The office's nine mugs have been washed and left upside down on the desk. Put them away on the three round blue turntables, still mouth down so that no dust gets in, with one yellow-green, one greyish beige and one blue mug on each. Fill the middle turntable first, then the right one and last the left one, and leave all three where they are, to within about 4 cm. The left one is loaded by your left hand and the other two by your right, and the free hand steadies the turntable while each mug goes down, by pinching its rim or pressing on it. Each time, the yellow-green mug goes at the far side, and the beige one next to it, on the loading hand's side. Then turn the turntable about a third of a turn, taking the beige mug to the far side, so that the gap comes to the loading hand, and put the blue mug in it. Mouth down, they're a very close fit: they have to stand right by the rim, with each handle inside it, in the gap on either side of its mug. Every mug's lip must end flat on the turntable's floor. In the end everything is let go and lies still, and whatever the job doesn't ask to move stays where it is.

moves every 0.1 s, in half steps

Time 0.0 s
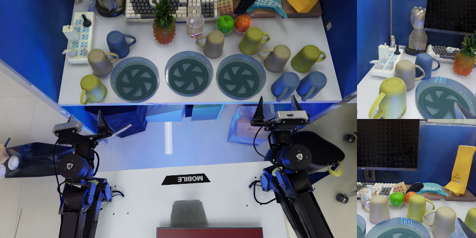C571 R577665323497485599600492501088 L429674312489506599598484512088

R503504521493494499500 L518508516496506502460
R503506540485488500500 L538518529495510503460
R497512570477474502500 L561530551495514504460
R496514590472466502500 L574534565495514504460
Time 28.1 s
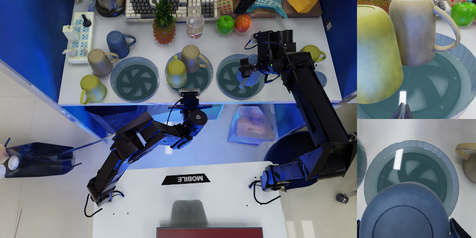C571 R566684362489584552598499521077 L513718353499523597600495503000

R393474517497514499490 L531528495490490507500
R393474517497514499490 L520528495492494506500
R392476519499514498490 L506528495493498508500
R393476521499514498490 L501528493493500508500
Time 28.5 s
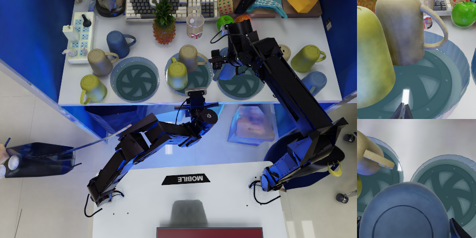C571 R542679366491585552599500517077 L517718353494524597600495508000

R397484521499514498490 L499528494493502508500
R406490520499514498490 L499528494493502508500
R436506514498512496490 L497528495493504508500
R463516511500512496490 L497528493493504508500
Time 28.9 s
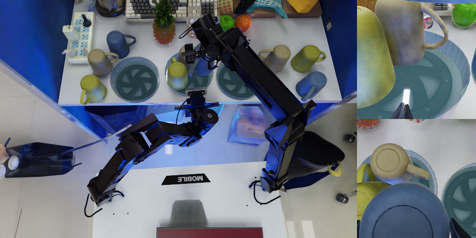C571 R523678369493585552599500512077 L517718353493524597600495508000

R490512507500510496490 L499526494494504507500
R505500506503506496490 L497526495494502507500
R508494503 L497524495494502507500
R506494504 L497524495493504508500
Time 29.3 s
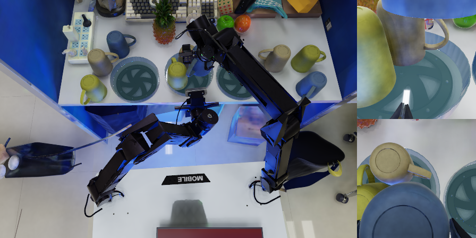C571 R523680370495586551600500510077 L517718353493524597599495509000

R506494504 L497526495493504508500
R506492504 L497526495493504508500
R506494504 L497526495493504508500
R503494501 L497526495493504508500
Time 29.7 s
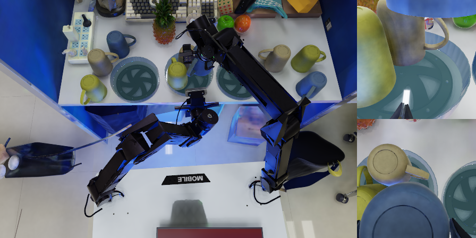C571 R523680370497585552600498509077 L517718353493524597599495509000

R501496502 L497526495493504508500
L497526495493504508500
L497526495493504508500
L497526495493504508500
R500516500501504502490 L497526495493504508500
R497534499499506503490 L497526495493504508500
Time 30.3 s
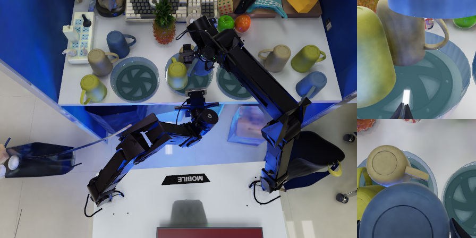C571 R524681370497585553600499508077 L517718353493524597599495509000

R495554498499506503490 L497526495493504508500
R493562499499506503490 L497526495493504508500
R496558500 L497526495493504508500
R496552502 L497526495493504508500
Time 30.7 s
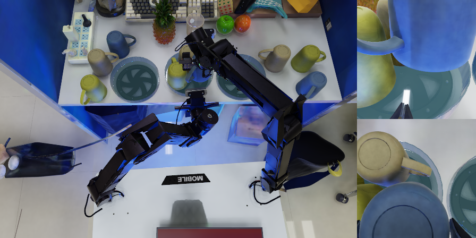C571 R523693369498586552600499505077 L517718353493524597599495509000

R496544502 L497526495493504508500
R496536502 L497526495493504508500
R498528501 L497526495493504508500
R500528500 L497526495493504508500
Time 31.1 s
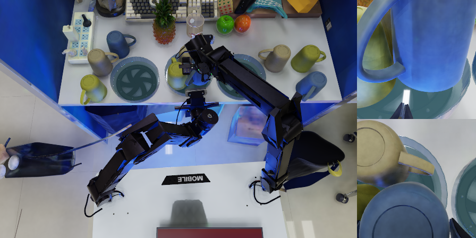C571 R523699370498585552600500505077 L517718353493524597599495509000

R502528499 L497526495493504508500
R504528498 L497526495493504508500
R504528498 L497526495493504508500
R504526498 L497526495493504508500
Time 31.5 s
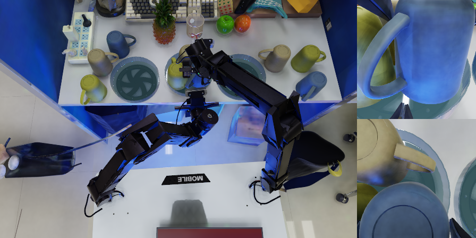C571 R523704369498585552600500505077 L517718353493524597599495509000

R504524498 L497526495493504508500
R504522498 L497526495493504508500
R502514499 L497526495493504508500
R500508500 L497526495493504508500
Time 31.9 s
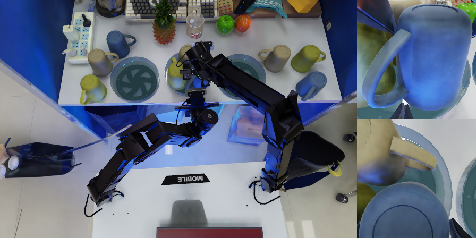C571 R523707369498585553600500505077 L517718353493524597599495509000

R502506499 L497526495493504508500
R501506497 L497526495493504508500
R501506497 L497526495493504508500
R501506497 L497526495493504508500
R502504499 L497526495493504508500
L497526495493504508500
L497526495493504508500
L497526495493504508500
L497526495493504508500
L497526495493504508500
L497526495493504508500
L497526495493504508500
L497526495493504508500
R499502498500500500514 L497526495493504508500
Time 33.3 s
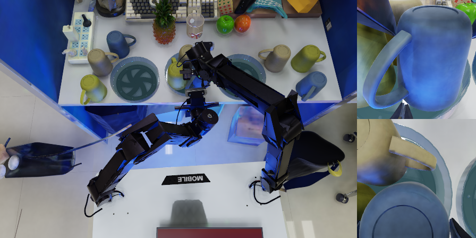C571 R524707369498585553600500505078 L517718353493524597599495509000

R499502498500500500511 L497526495493504508500
R500500500500500500508 L497526495493504508500
L497526495493504508500
L497526495493504508500
L497526495493504508500
R499484494 L497526495493504508500
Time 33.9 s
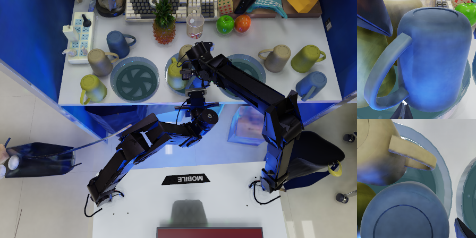C571 R524707369498585552600500505087 L517718353493524597599495509000

R501466488 L497526495493504508500
R505444482 L497484495493504508500
R503430479503504501500 L497442495493504508500
R529444486502510499500 L500438496495502504500
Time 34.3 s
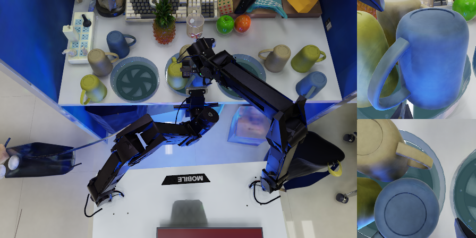C571 R524698366497585553600501504087 L517714352493528596600500507000

R553462495502514499500 L503444501
R593476510500518500500 L503466488
R618482516502522499500 L504466476503502496500
R628488520502520499500 L522466481504514494500
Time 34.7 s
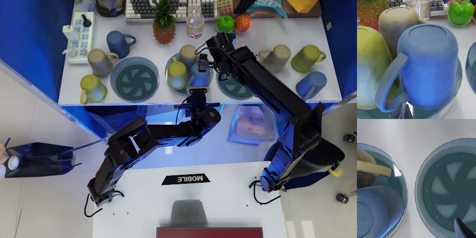C571 R543693368505584553600500490087 L517710350496529596600501504000

R623490522502516499500 L537472494506524493500
R619494524503514501500 L570484518506536493500
R620496526503512501500 L594488536506544493500
R622498525503512501500 L605498546505548496500
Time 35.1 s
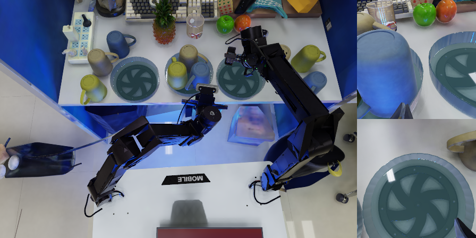C571 R568693373511584553598501479087 L531710352519529594598499480000

R622496525503512501500 L603502551505548496500
R620498526503512501500 L584500543505540496500
R621498527503512501500 L564498532506532495500
R619502528503510501500 L535488519506516495500
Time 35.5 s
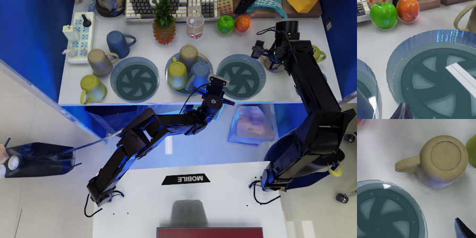C571 R592693378516584552595501468087 L543715360539530587591499459000

R619502528503512501500 L519480507506508495500
R619502528503512501500 L509474505506502493500
R619502528503512501500 L506476504506500493500
R618504526502514499500 L504476505506500493500
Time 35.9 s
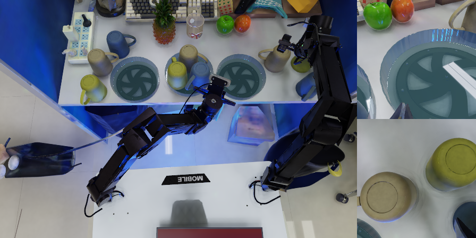C571 R617694383522583551591502458087 L544715360541530586590499457000

R616506525502516499500 L504474505506500493500
R587512521500514500500 L504480505
R562518515501514502500 L504484503
R526512508501506502500 L503488501
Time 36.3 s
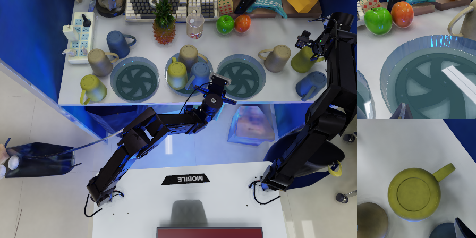C571 R633697386527583549586502449087 L545713361542527587590498457000

R507504506 L500492500
R500496504 L500494500
R500496504
R500496504
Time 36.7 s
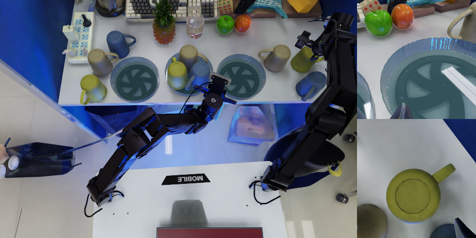C571 R633697386527583549586502449087 L545712361542527587590497457000

R500496504
hold
hold
hold
R509516505501502497500
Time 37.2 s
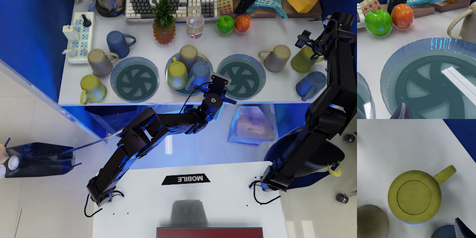C571 R634697387527582550586503449087 L545712361542527587590497457000

R515530508500502496500
R518546511499504494500
R517552512
R514550516
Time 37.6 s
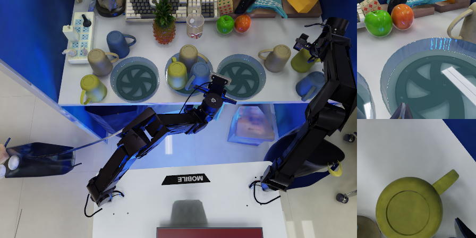C571 R636705390529582550585501448087 L545712361542527587590497457000

R514548516
R510536513
R508526507
R505510502
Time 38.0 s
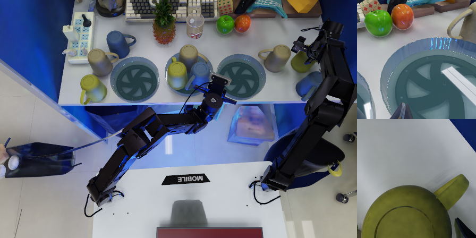C571 R638712392530582550585501448087 L545712361542527587590497457000

R504504498
R501500497499500498478
R500498496497500499478
R500498496497500499488
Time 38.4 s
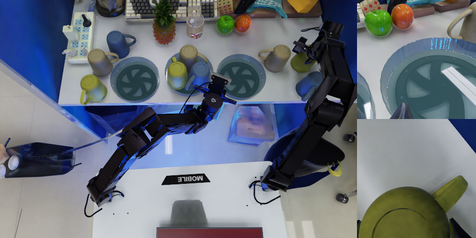C571 R638712392530582550585501448077 L545712361542527587590497457000

R500498496497500499489
R500498496499500498489
hold
hold
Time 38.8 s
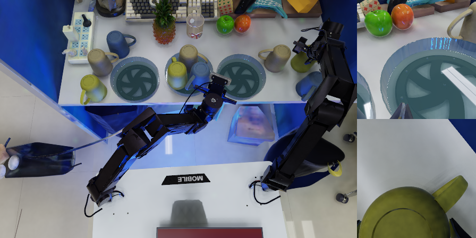C571 R638712392530582550585501448077 L545712361542527587590497457000

hold
hold
hold
hold
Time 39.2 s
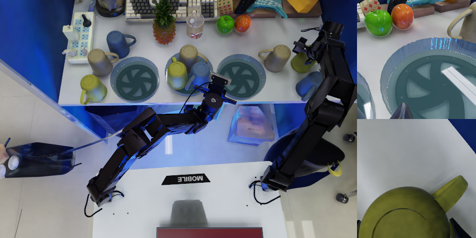C571 R638712391530582549585500447077 L545712361542527587590497457000

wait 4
R498474501 L500512500
R498452501 L500522500499498503500
R495410503 L501530502
R492384502 L501536502
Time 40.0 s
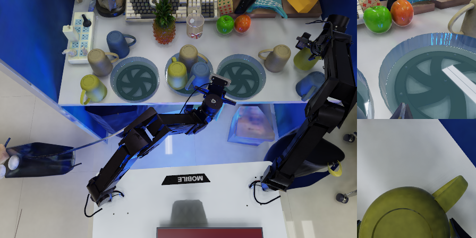C571 R637701391530582548585500447077 L545716361542528587590498457000

R473380495503502501490 L501532502
R456388490501504502490 L501528502
R429414485499506503490 L499518503
R410434482499508503490 L498516501
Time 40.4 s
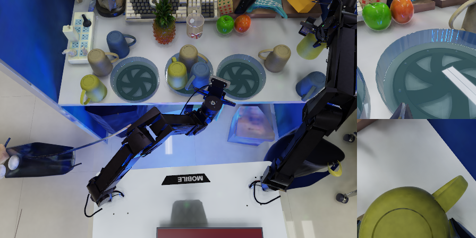C571 R628681389532582548584499446077 L545718361542526587590497458000

R393460484501508502490 L497516499
R387476484503510501490 L497516499
R382492489503510501490 L499516498
R383504491504512503490 L499516498
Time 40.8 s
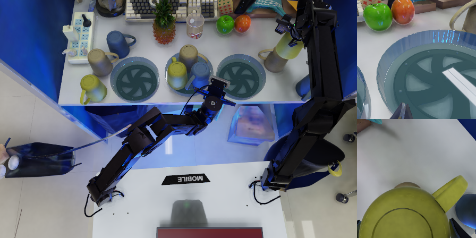C571 R604677386533582547583499444077 L545718361541525588591497458000

R386518492503512501490 L499514498
R388524493503512501490 L498514496
R391534494503512501490 L500514496
R394544494503512501490 L500512496
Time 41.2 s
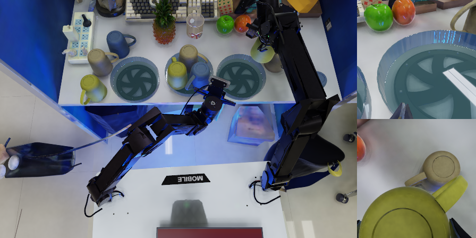C571 R581681384535581547581499441077 L545718361541525588591497459000

R408566497500512500490 L498512496
R420574498502512499490 L498512496
R453566502504510500490 L498512496
R478554506504510500490 L499510498
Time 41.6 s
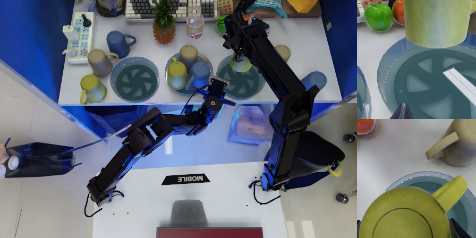C571 R566694383536582544579499439077 L545718361541525588591497459000

R498528510504508500490 L497512499
R503512507504506498490 L498512496
R503502505 L499510498
R504502505 L499512498
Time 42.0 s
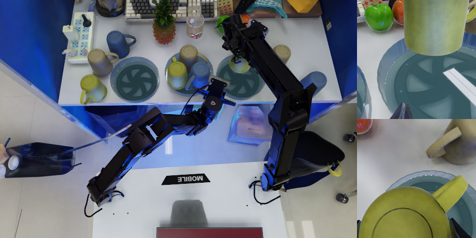C571 R566697383536582544578499437077 L545718361541525588591497459000

R504502505 L498512496
R504502505 L498510496
R502502504 L498510496
L498512496
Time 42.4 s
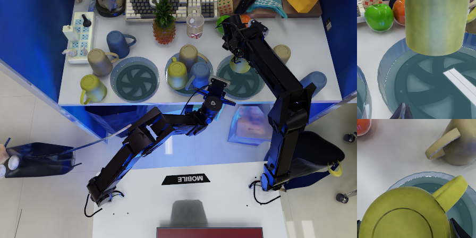C571 R567697383538581544577499436077 L545718361540525588591497459000

L498512496
L498512496
L498510496
L498512496
L498512496
R496512502501498502490 L498510496
R495526504 L498512496
R494532505499498503490 L498512496
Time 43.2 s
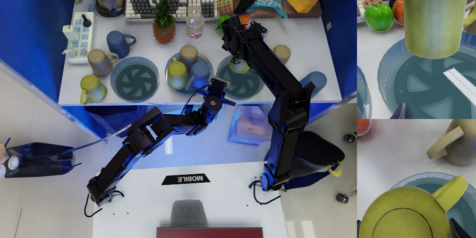C571 R567699384538581545577500436077 L545718361540525588591497459000

R494532505 L498512496
R494534505 L498510496
R495536504 L498512496
R495530503 L498512496
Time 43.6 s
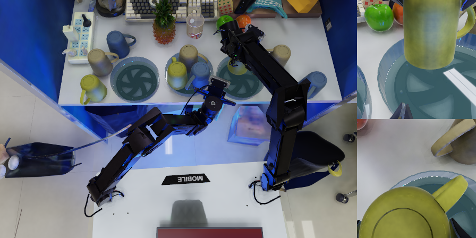C571 R566705385538581545577500436077 L545718361540525588591497459000

R495524503 L498512496
R496514502 L498510496
R496510500 L498512496
R495506498 L498512496
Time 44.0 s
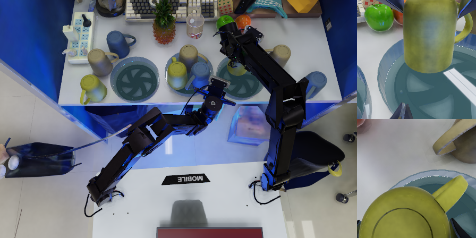C571 R566707386538581545577500436077 L545718361540525588591497459000

R497506499 L498512496
R497506499 L498512496
R496504500 L498512496
R497502499 L498512496
R499502498 L498512496
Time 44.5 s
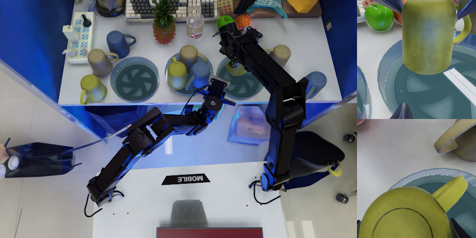C571 R566708386536581545577501437077 L545718361540525588591497459000

L498512496
L498512496
L498512496
R499500498498498501514 L498510496
R499500498498498501512 L498510496
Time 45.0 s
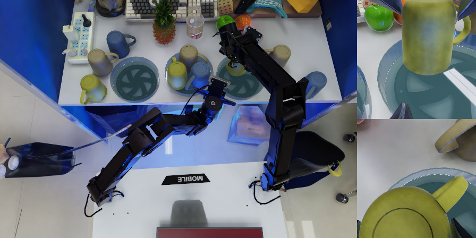C571 R565708386536582545578501437083 L545718361540525588591497459000

R499500498501500502509 L498512496
L498512496
L498512496
R498496501 L498510496
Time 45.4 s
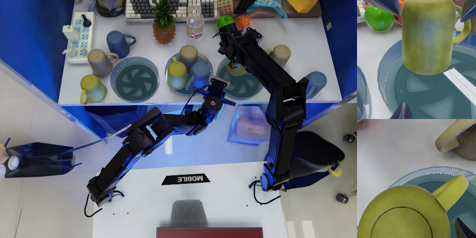C571 R565708385536582545578501437087 L545718361540525588591497459000

R494478496 L498512496
R490460489 L498512496
R490446483500504500500 L498512496
R491444480499506498500 L498512496
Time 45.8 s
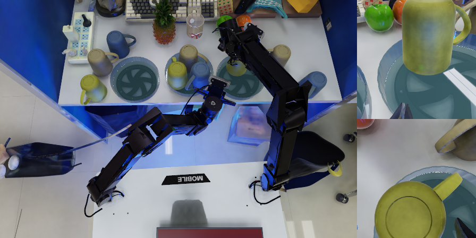C571 R563700384535582546577502437087 L545718361540525588591497459000

R525458488500522496500 L498512496
R557468500503534492500 L498510496
R602486510504546489500 L498512496
R631502516502550490500 L498512496
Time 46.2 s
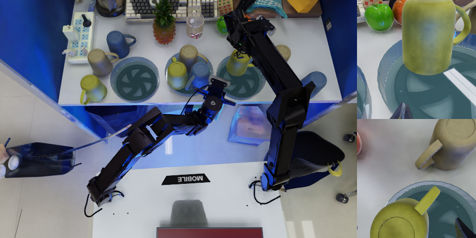C571 R575694385546579540563503422087 L545718361540525588591497459000

R643512517502548490500 L498512496
R638516517502546490500 L498510496
R605522513500538491500 L498510496
R579526507500532491500 L498512496
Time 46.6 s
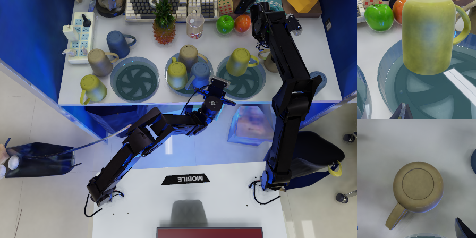C571 R598696389559576527539502408087 L545718361540525588591497459000

R540518501499518494500 L498512496
R514508498497508495500 L498512496
R503502496 L498510496
R503504496 L498510496
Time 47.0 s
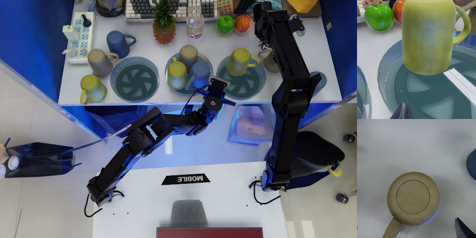C571 R601697390561576524535502406087 L545718361540525588591497459000

R505506496 L498512496
R505506497 L498512496
R504504498 L498512496
L498510496
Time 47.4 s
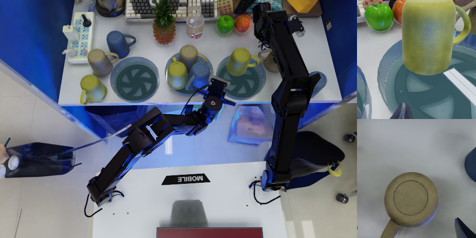C571 R602698389562575523534501406087 L545718361540525588591497459000

L498512496
L498512496
L498510496
L498512496
R509516500 L498512496
R517530503499502498500 L498512496
